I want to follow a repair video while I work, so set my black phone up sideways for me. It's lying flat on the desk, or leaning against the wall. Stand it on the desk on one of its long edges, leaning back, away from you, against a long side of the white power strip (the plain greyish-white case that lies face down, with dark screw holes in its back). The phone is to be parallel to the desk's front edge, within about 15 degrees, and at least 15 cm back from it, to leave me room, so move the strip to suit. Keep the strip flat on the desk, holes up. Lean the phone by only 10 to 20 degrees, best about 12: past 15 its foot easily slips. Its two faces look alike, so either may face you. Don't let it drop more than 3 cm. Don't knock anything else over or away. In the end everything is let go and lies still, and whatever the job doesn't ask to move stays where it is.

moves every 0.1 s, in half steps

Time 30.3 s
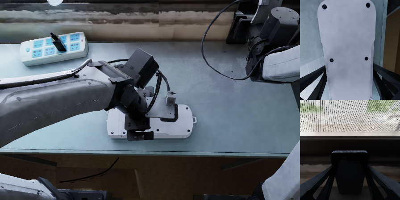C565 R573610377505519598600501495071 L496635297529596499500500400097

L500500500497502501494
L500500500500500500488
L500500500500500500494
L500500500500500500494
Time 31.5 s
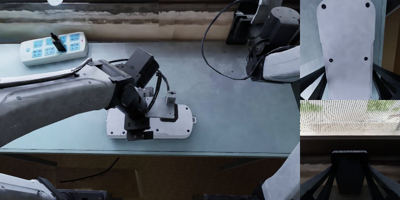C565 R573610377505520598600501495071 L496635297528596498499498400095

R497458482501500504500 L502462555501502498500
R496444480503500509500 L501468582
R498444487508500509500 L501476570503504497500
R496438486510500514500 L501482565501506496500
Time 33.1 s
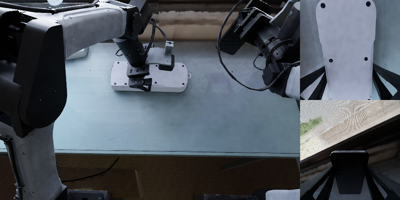C565 R567598357497529596588545489071 L496635335526596497495499400095

R470482449509498545500 L501510503
R472482449509498545500 L501512503
R471482451511498545500 L501512503
R471478453513498546500 L501512503
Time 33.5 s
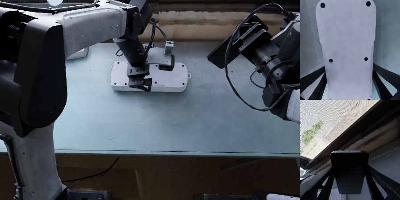C565 R563602347492532594576563485071 L496635335527596497495499400095

R471474453513498546500 L501512503499500496514
R470470455515498547500 L501512503
R470470455515498547500 L501500503
R470472455515498547500 L500484500
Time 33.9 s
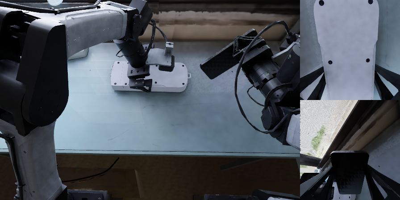C565 R559604337487531594559579483071 L496637336527596497495499400098

R470476455513498546500 L499452497
R470476455513498546500 L499424496
R464476461514498542500 L500398487497492497500
R460476468513496538500 L500380475495486496500
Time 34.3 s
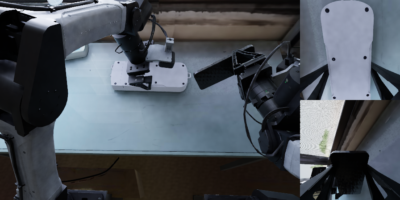C565 R554606328482529594541589481071 L496632336527596496496497400098

R464472480514496529500 L497388470495484494500
R459474489516500524500 L497388457493478496500
R451476495516500522500 L498392445489474496500
R448478498515502519500 L500396441487472496500
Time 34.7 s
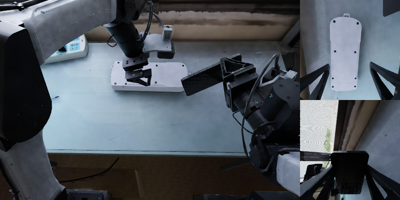C565 R545608324475527593530593481071 L495620332528596497506495400098

R444484504513506519500 L500392439487468496500
R441486509513510519500 L501388435487466496500
R449486509514510517500 L503398442489470496500
R451484510515512517500 L501412450489476496500
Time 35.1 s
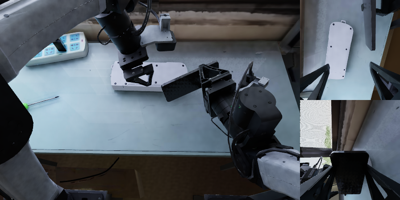C565 R532612322471528592525595479071 L494608325529596495520489403098

R450478514517514520500 L501428456490480497500
R450476514519514521500 L499442462492484498500
R447474515518514522500 L501452469495490496494
R450466520520516523500 L503456478499494496494
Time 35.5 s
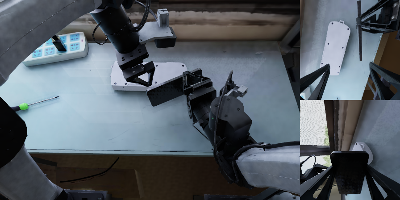C565 R522618320470529591521595477071 L494605322529595493527485405094

R447462521521514526500 L503460482501496496488
R467454525523514522500 L503460484503498497488
R476456524521514521500 L503460484503498497488
R479460521517512520500 L505462485503500497488
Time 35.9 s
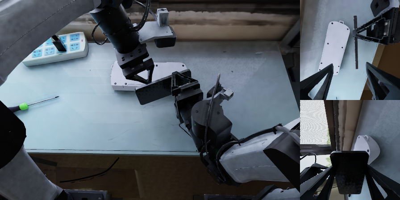C565 R515617321472525593515597479071 L494603321530595493528485405077

R471468518515508517500 L504464489504500495488
R474472515514506517500 L502478492501500496488
R478474516512508514500 L499494496500500500488
R483472515512508514500 L500504500497500501488
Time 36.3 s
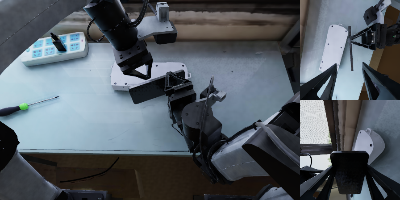C565 R511618321472523593512597480071 L494599320531595495528485405059

R483472515512506514500 L499506502499500502488
R483476514511506512500 L501504503500500500489
R483480514511506512500 L501506503500500500493
R483478514511504512500 L501506503
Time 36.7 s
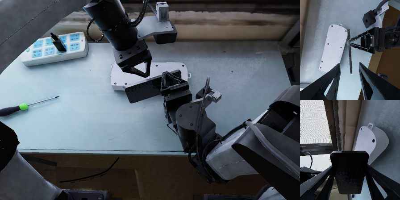C565 R508618321472522593510597480071 L494599319531595494528485405046

R489478513511504512500 L501506503
R496474513512504510500 L501506503
R496474513512504510500 L501506503
R496476513510504509500 L501506503
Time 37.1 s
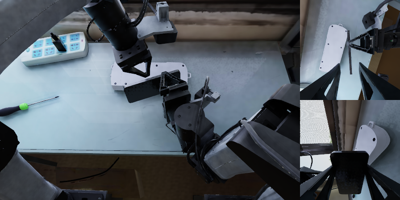C565 R508618321472521594509598481071 L494599320531595495528486405046

R496476513510504507500 L499506502
R496478511508504507500 L500506500
R498482508506502506500 L498506499
R499490502505502504500 L498506499
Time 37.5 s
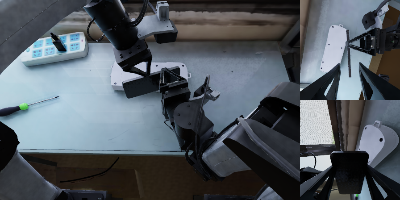C565 R508615323473517595506599484071 L495599320532595495528486405046

L499506497
L499506497
L498504499
hold
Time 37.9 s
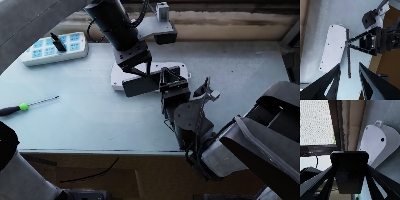C565 R508615323473516595505599485071 L494599320531595495528485405046

hold
hold
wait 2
L500514500
L500530500501500498500
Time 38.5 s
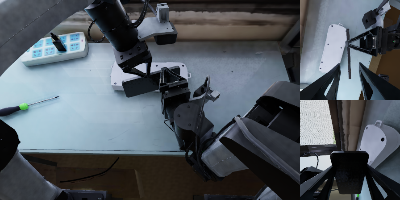C565 R508615323473516595505599485071 L494601320531595494528485405046

L501542498501502498494
L503538499503502497494
L505524504508502496494
L506516506508502494500
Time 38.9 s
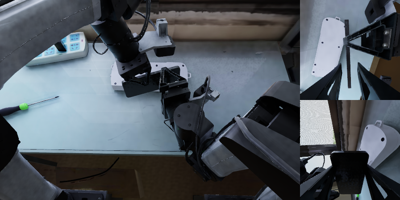C565 R507615323473516595505599485071 L494609318530595492528483406039

L506506508508502494500
L506502506508502494492
L505502504508502496494
L504504501506502495500
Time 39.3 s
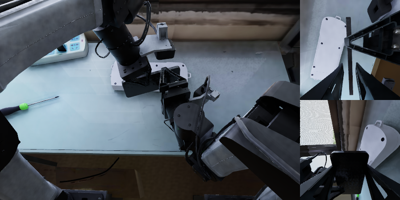C565 R507615323473516595505599485071 L494611319531595493528484405031

L502504501505502497500
L504498501505502497494
L504494501505502497494
L504492501505502497495
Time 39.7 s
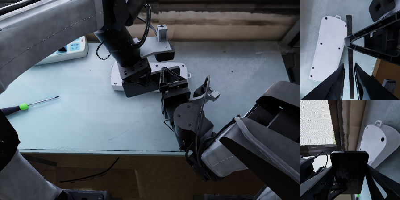C565 R507615323473516595505599485071 L494613319531595493528484405026

L503492499
L503492499
L501492498
L503490499505502497494
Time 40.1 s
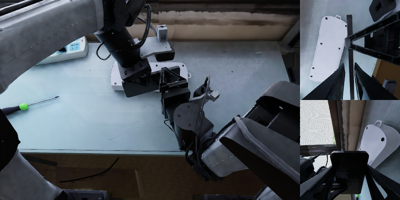C565 R507615323473516595505599485071 L494613319531595493528484405024

L503490499505502497494
L503488499505500497488
L502490501503500499489
L500494500501500498491
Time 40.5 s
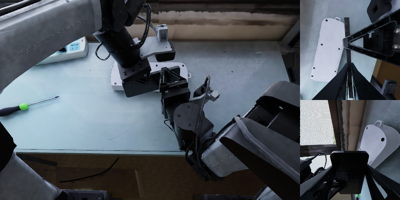C565 R508615323473516595505599485071 L495612318532594494527485405009

L499498502500500500494
L499500504502500501495
L499498504502500501495
L499500504502500501495
L499500504502500501504
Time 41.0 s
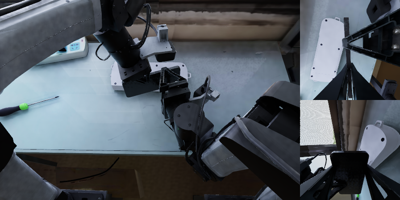C565 R508615323473516595505599485071 L495612318532594494527485405008

hold
hold
hold
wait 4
R500502500498498499523
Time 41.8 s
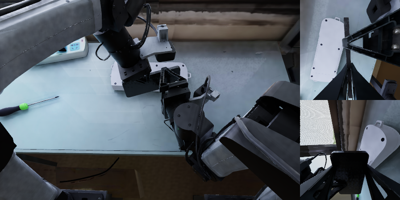C565 R508615323473516595505599485075 L495612318532595495527485405008

R500502500500498500523
R500502500498500499515
hold
R504502501 L499498496
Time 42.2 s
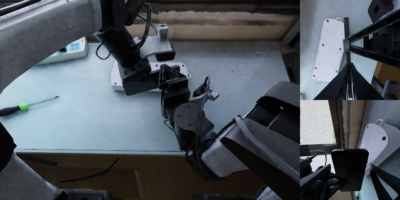C565 R507614322472515595504599486093 L495612319532595496526487404008

R504504501 L499498496
R505504491 L499498496
R508504482 L501498496
R521498460 L501498496
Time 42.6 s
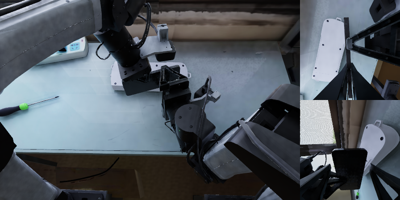C565 R508614321472516595505599485093 L495612319532595496526487404008

R529492446496502499500 L499498496
R555488452490504499500 L499500496496502499500
R573486468486506498500 L497502497496508501500
R565500481482504497500 L499502497496510499500
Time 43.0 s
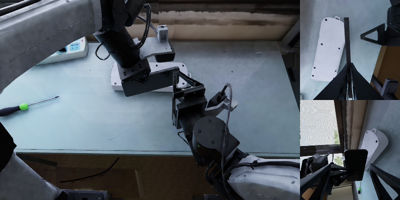C565 R516607314473514595502599486093 L494612318531595494525486404008

R569524488474502490500 L497506503494518498500
R567542487462498486500 L496512507492526500500
R574544485461498486500 L493518508490530499500
R573542481458494487500 L491526503489534501500
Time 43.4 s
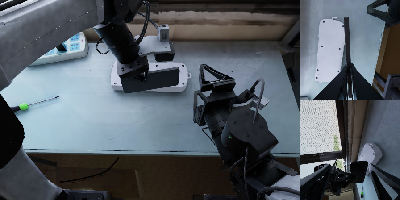C565 R530603313479520596501598480093 L494612320530595490514485402008

R569548482454492486500 L488528498487536500500
R553542483456488486500 L489526496487534500500
R535532484464486489500 L491538501490528499500
R519524485471484493500 L493548502490522499500
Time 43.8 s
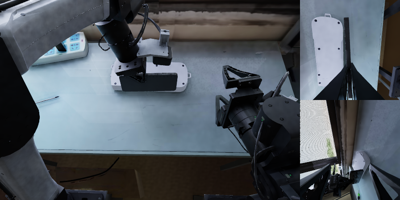C565 R543606312482535592504594465093 L492616321527595483500483401008

R506520487478486495500 L496542501490514499500
R496508492486488498500 L498542506492508498500
R490498497494490498500 L499538510494504498500
R491490503499492497500 L501540511
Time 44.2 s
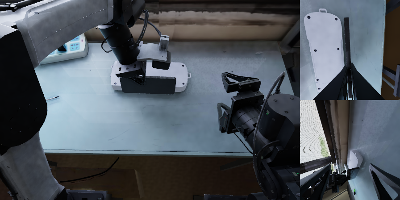C565 R544611310479544587506590456093 L492620322526595481496482402008

R494484506 L500536506494502498500
R498482508 L500534506494502498500
R498480508 L500532508494500498500
R499490504 L500534508492500500500
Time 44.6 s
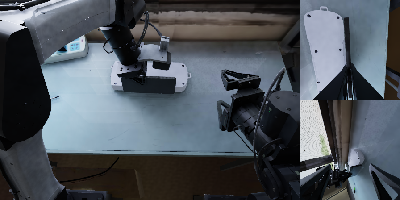C565 R543608311477542588508591458093 L492622323526595481495482402008

L499532510492500500500
L500528513494500498500
L500520513
L501516511
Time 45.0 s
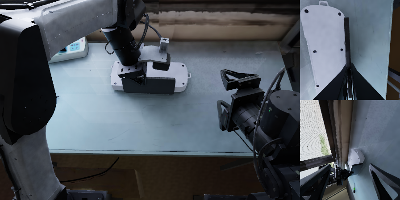C565 R543608311477543587508590458093 L492625324526595480495481402008

L501514509
L502514507
L500514506
L500514506
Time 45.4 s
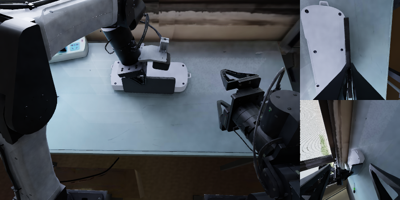C565 R543608311477543587508590458093 L492625324526594480495481402008

L500514506
L500514506
L501508504
L501502504
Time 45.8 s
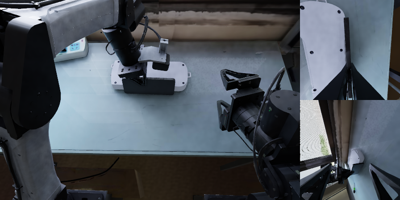C565 R543608311477543587508590458093 L492627325527594478495479402008

hold
hold
hold
hold
hold
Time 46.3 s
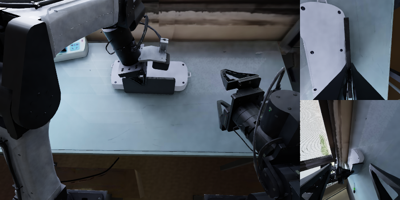C565 R543608311477543587508590458093 L492627325527594478495479402008

L500500500500500500520
L500500500500500500520
L499502497497500501513
L496504492
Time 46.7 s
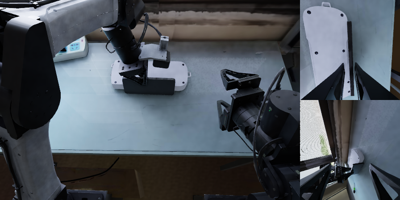C565 R543608311477543587508590458093 L493626326528594480495481402027

L495506490
L495506490
L494490492
L497474497
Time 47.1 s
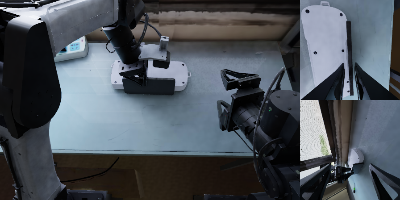C565 R543608311477543587508590458093 L492625326528594479495479402027

L498444506
L497424510
L494420506
L491426501494500505500
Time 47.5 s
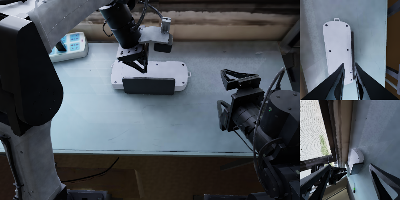C565 R543608311477543587508590458093 L494613331529594482495483402027

L488458490490500505500
L489486482490502505500
L488504479490502505500
L492506487492500504500
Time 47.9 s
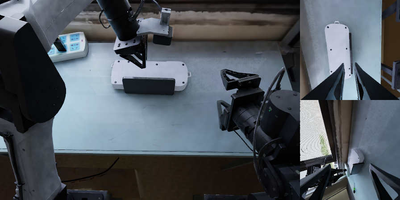C565 R543608311477543587508590458093 L493609330528594480494481402027

L495506490495500503500
L494506492
L495506494
L495506494
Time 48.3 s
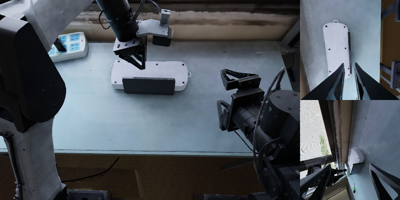C565 R543608311477543587508590458093 L493609329528594479495479402027

L497504497
hold
hold
hold
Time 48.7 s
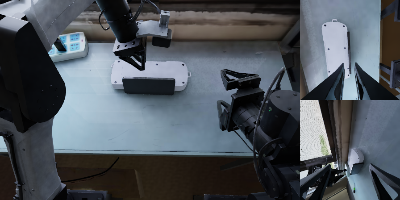C565 R543608311477543587508590458093 L492610329528594478495479402027

hold
hold
hold
hold
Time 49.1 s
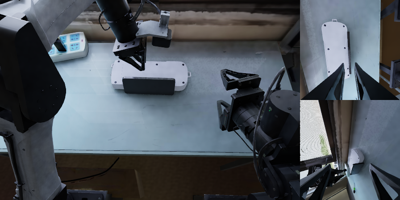C565 R543608311477543587508590458093 L492610329528594478495479402027

hold
hold
hold
hold
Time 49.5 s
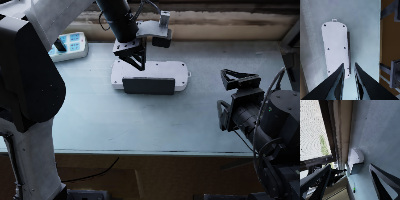C565 R543608311477543587508590458093 L492610329528594478495479402027

hold
hold
